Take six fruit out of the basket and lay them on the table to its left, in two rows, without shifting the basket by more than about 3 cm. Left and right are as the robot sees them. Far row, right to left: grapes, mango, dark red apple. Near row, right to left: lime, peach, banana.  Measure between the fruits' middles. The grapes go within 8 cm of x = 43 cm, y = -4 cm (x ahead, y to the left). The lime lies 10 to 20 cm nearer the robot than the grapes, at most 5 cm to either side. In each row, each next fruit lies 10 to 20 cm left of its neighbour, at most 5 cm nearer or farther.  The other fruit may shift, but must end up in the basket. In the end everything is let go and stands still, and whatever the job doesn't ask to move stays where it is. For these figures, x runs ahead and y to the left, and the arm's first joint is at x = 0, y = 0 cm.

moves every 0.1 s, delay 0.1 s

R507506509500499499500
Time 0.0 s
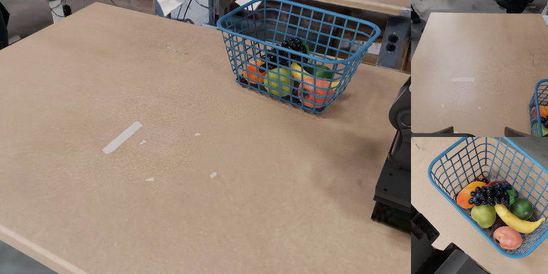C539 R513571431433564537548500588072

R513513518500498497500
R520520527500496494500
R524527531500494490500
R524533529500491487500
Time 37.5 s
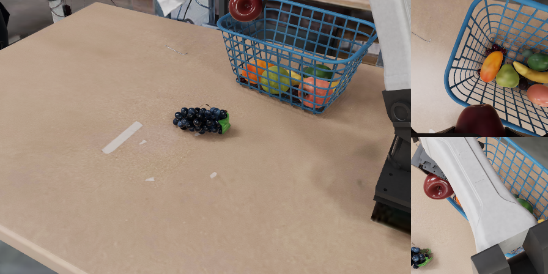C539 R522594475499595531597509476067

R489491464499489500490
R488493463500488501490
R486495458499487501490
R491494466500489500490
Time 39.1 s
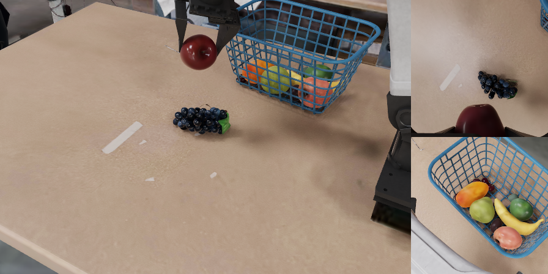C539 R497603435471593522595525519067

R490505474504491502490
R488506474504491503490
R488512469504490503490
R493508475504492501490
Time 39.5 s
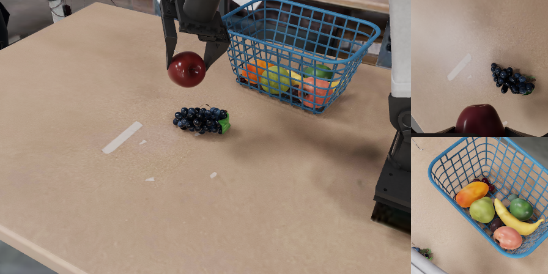C539 R491607426464591520591530529067

R490508474504492502490
R488509475505492504490
R486514471506491504490
R493512477505493502490
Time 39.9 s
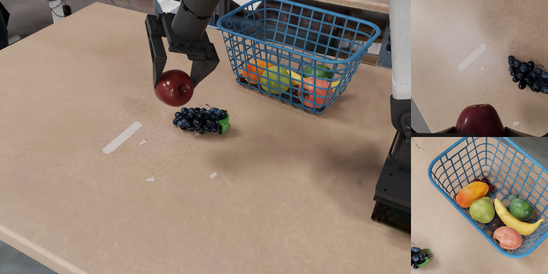C539 R485612417457589517586534538067

R490512477505493502490
R488514478506493503490
R486521474506492503490
R493521479505493500490
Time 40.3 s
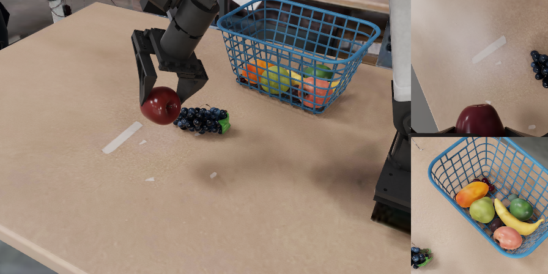C539 R479614408449585515579539547067

R492525478505493499490
R491528479506493500490
R488532476507492500490
R494528481507494499490
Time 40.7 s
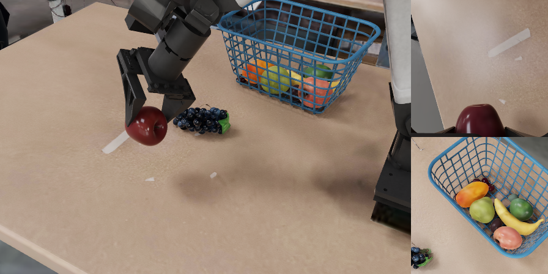C539 R474619401444582512573542554067

R493528480507494499490
R492528482508495501490
R488531479509494502490
R494528485508496499490
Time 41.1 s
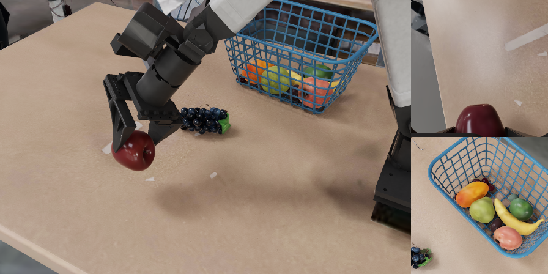C539 R468626391438578509565544562067

R495530484508496499490
R494529488508496500490
R493529488508497501490
R499526493507498499490
